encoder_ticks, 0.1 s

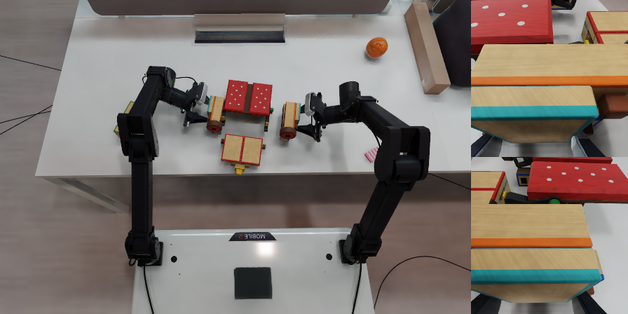R joints 0 118 79 -34 -58 -73, 421 -159 62, 14 85 -50, 99 -16 1, 63. L joints -3 150 130 -79 59 103, 468 133 37, -14 -85 -50, -99 16 0, 63. Camera -42 57 907, 36 -1 -93, -1 -100 1
2050,3391,2950,1657,1384,1218,63,2012,3754,3527,1151,2723,3221,63

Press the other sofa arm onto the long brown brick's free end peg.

2050,3391,2950,1657,1384,1218,22,2012,3754,3527,1151,2723,3221,23
